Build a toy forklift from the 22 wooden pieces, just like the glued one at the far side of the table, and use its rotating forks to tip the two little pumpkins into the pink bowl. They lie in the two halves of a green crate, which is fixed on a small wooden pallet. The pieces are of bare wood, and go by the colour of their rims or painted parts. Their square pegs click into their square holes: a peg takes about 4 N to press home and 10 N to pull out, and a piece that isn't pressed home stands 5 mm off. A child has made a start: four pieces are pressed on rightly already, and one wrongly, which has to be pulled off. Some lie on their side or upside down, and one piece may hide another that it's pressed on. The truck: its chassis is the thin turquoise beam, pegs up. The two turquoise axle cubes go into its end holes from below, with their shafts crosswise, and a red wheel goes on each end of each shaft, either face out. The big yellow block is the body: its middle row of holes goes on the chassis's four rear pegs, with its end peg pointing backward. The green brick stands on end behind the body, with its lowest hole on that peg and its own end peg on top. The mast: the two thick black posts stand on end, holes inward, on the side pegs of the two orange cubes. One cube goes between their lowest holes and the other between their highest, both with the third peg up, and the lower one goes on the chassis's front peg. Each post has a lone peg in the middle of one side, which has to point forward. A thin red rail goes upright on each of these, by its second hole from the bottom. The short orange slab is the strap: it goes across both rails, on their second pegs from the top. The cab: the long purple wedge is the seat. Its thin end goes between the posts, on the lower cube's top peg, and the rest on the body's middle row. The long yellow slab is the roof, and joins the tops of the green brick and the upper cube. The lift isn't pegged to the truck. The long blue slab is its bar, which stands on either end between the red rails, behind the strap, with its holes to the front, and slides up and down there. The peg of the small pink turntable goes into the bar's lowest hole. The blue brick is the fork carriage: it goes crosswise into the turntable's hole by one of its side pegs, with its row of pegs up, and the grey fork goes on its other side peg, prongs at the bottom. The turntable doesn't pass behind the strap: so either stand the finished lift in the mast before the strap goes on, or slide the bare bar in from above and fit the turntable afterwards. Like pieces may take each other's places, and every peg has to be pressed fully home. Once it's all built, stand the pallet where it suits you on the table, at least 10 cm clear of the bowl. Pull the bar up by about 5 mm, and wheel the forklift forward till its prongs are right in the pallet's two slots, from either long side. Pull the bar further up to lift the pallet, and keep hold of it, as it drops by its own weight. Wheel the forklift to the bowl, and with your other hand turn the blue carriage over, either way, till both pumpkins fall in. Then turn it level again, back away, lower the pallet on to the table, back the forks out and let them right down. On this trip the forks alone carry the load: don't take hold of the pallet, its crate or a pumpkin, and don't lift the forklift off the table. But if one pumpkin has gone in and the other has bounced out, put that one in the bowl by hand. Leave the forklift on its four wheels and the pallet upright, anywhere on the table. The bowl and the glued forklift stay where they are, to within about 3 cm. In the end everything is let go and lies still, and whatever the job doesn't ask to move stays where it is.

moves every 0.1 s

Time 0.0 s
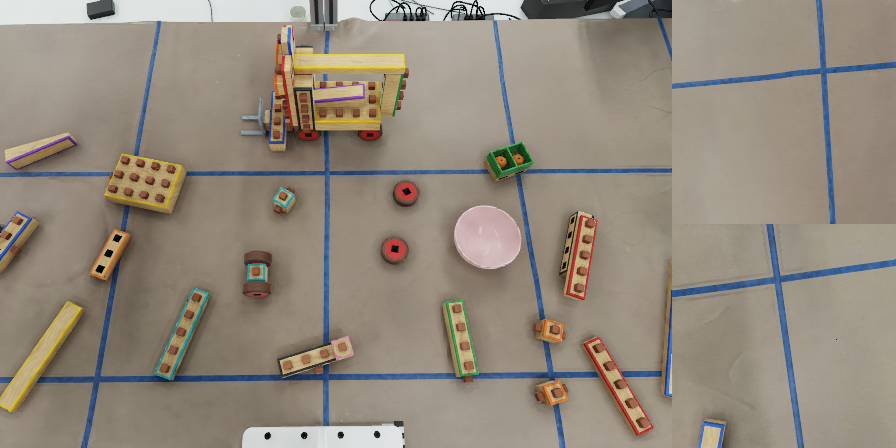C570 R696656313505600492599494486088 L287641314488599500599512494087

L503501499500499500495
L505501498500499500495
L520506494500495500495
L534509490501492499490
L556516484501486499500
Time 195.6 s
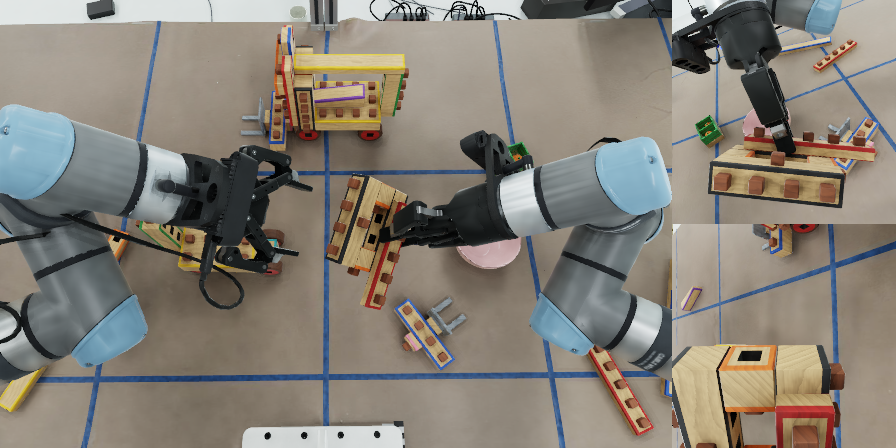C570 R522653300429570502570571496032 L491634299571570507482528406083

R514543520475519480490 L413484496492465499465
R519556526467526474490 L407491495491462499465
R523566531461531468490 L404506495491460499465
R525572534457534465490 L403518494490460499490
R525570533458533465490 L402529494490460499475
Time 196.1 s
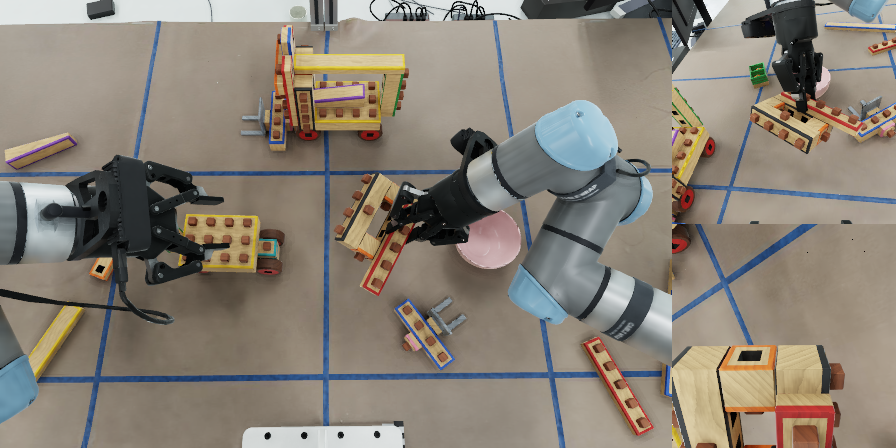C570 R528670308450586491580542457032 L463634298564572528520520404052

R523565531460532467490 L401536494490460498490
R518551524468526474490 L401540493490460498500
R513539518476520480490 L401542493491459499500
R508528511485513487490 L400548493491459499500
R504521507491507493490 L400553493491459499500
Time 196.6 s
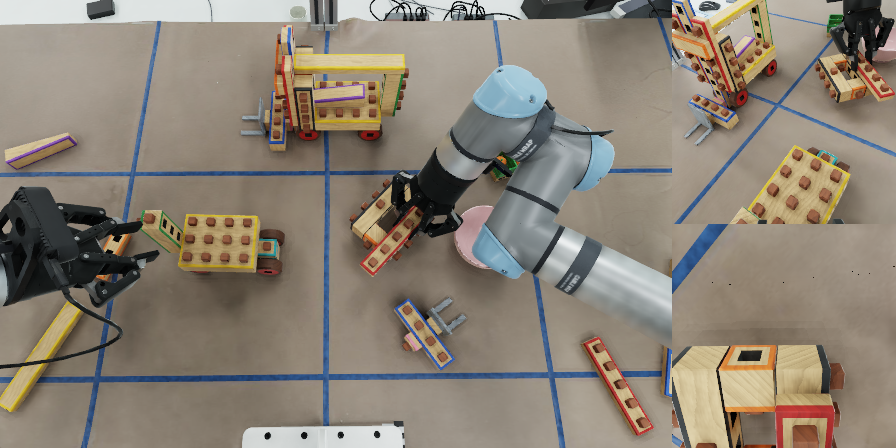C570 R534685315469591474572505431032 L437645296551574543555511417047

R501518504495504496490 L400566493491460499500
R500517502498502498490 L399579493490460499500
R499514501 L402591493491461499500
R498512500 L405598493491462499500
R497509498 L419589494493468499500
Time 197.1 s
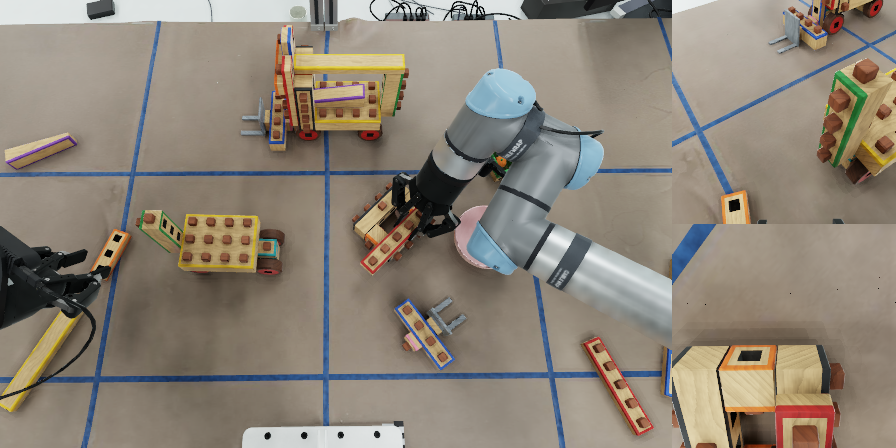C570 R535691316471591472570500428032 L405670294530579553586502449047

R497507498 L432577495494473500500
R497505498 L452554496496482500500
R497504498 L469535497497488500500
R497503499 L482520498498493500500
R497502499 L491511499499496500500
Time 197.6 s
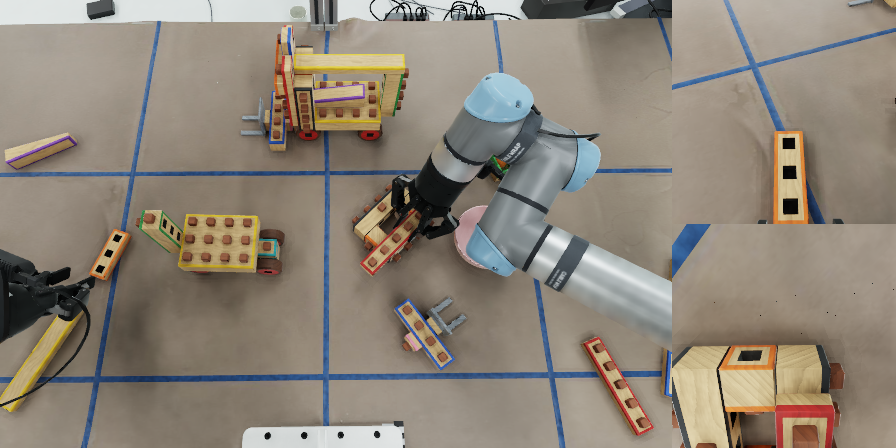C570 R535693316471591472570500428032 L391686293520581555594500466047

R497501499 L495506499
R497501498 L498503500
R497501498
R497501498
R497501498
R497500498
R498500498
R498500498
R498500498
R498501498
R498501498
R498501498
R498500498
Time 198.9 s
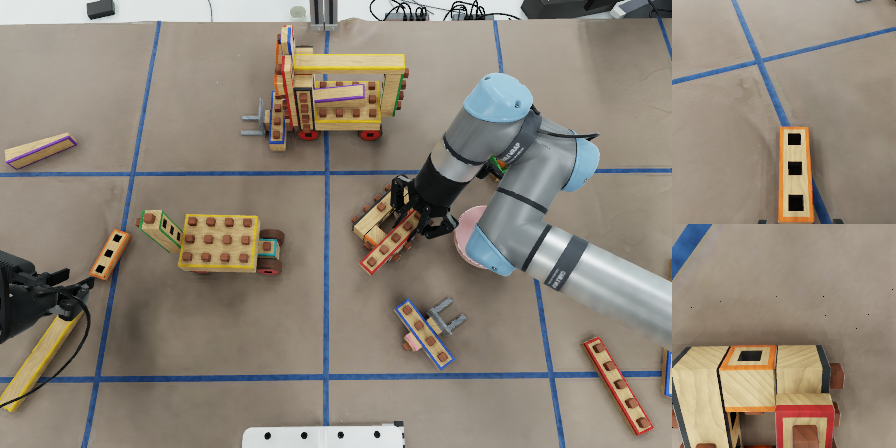C570 R535693316471591472570500428032 L390687293519582555595500467047

R499500499499500500514 L502504505
R500500500499500500508 L503507510
R500500500499500500508 L506518519500501500500
R500500500499500500508 L508526527
R502495501500500500508 L507531524
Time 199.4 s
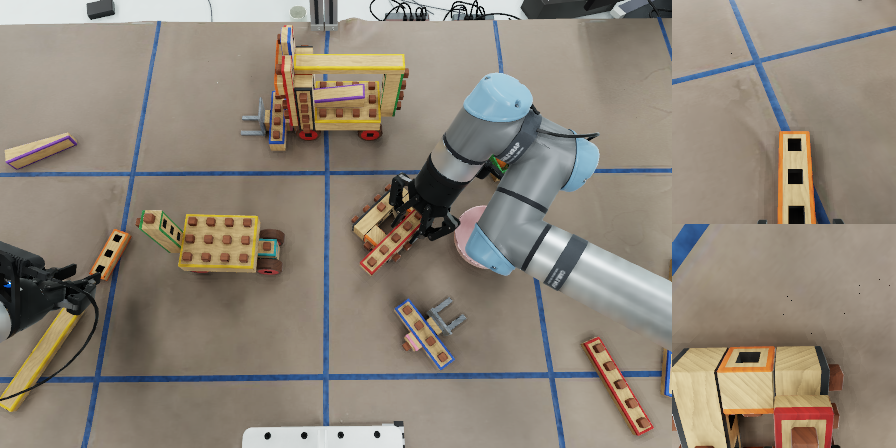C570 R535693316471591471570500428041 L391691297519582554594500467047

R503489503 L506533518
R508475506500499500500 L504526511
R514463508500498500500 L502518506
R525461498500493500500 L501511503
R535462488500489500500 L500506502
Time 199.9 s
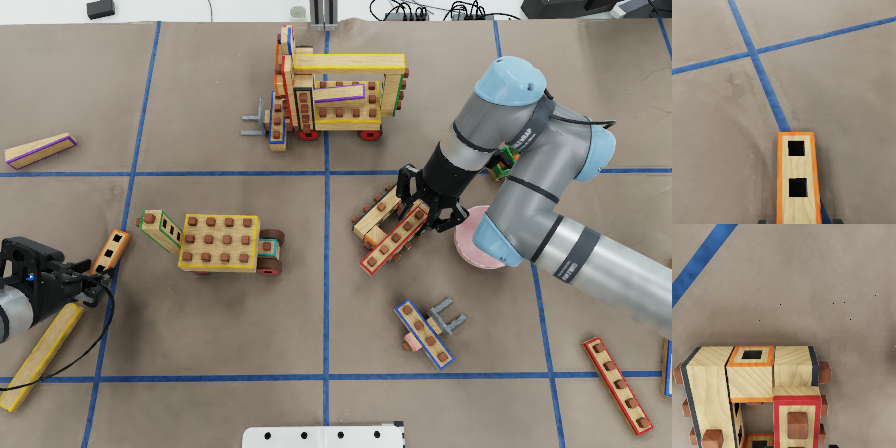C570 R537687318471591471571500429040 L393697300519582554594500467047

R551468470500481500500 L500503501
R565473456500474500500
R577480444500468500508
R585486436500465500508
R589492432499463500508
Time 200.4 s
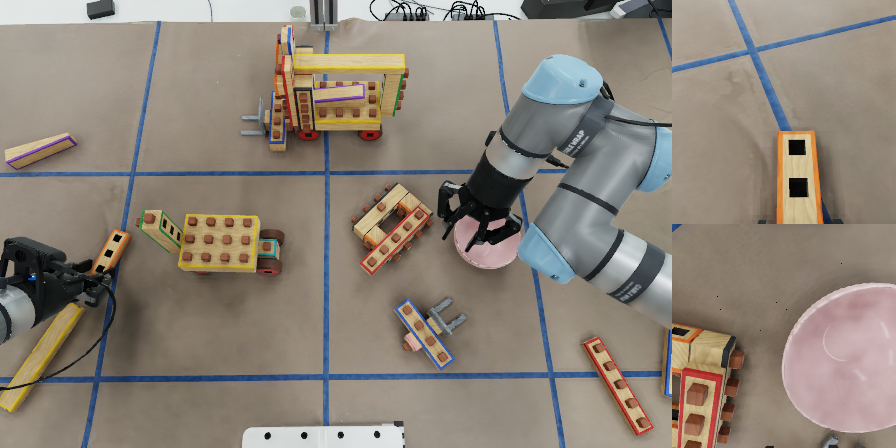C570 R558679305480591464587500451043 L393699301519582554594500467047

R592496430499462500508
R592499429499461500500
R593501427499461500500
R593504427499460500500
R593506428499460500500
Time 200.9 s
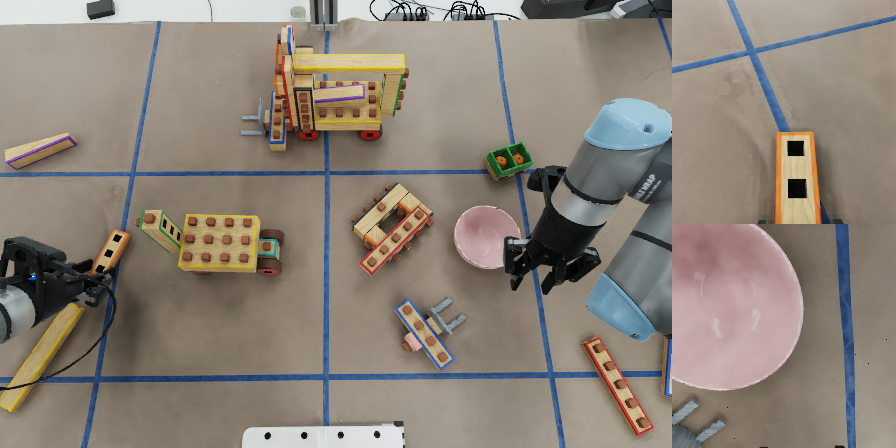C570 R583679286494591459599499485048 L393698301519582554594500466047

R592511429499461500500
R591515430499461500500
R582518437500465500500
R572520444500469501500
R553516459500477501500
